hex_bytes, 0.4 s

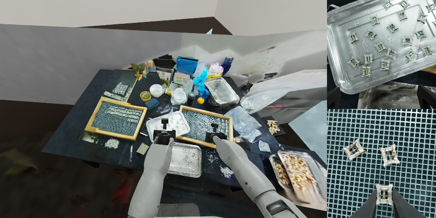R 341 924 416, 1 89 46, 98 8 -17, 19. L 12 806 388, 2 83 56, 100 0 -3, 89. Base. Camera 943, 1 81 59, 100 -1 0

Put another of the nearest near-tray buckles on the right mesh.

80A8077FC7F88097FF9C280080080080080080002B800800800
